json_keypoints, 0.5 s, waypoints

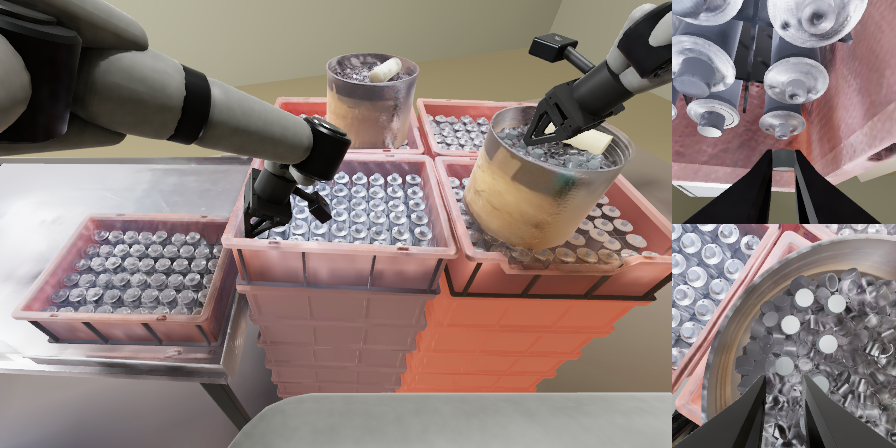R 528 -253 1155, 41 24 -88, 50 -86 0, 23. L 461 210 1014, -11 50 -86, -98 -18 2, 14. Base. Camera 65 62 1432, 70 0 -71, 0 -100 0
{"right": {"points": [478.7, -281.7, 1260.6, 516.8, -234.0, 1155.0, 538.5, -271.3, 1154.8]}, "left": {"points": [474.1, 149.3, 1116.5, 444.5, 206.7, 1014.0, 477.8, 212.7, 1013.3]}, "base": [0.0, 0.0, 0.000]}

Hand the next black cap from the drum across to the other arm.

{"right": {"points": [478.6, -281.5, 1251.7, 516.7, -233.2, 1146.3, 539.0, -271.6, 1146.2]}, "left": {"points": [474.7, 147.0, 1116.3, 448.5, 205.0, 1013.6, 475.9, 209.8, 1013.1]}}
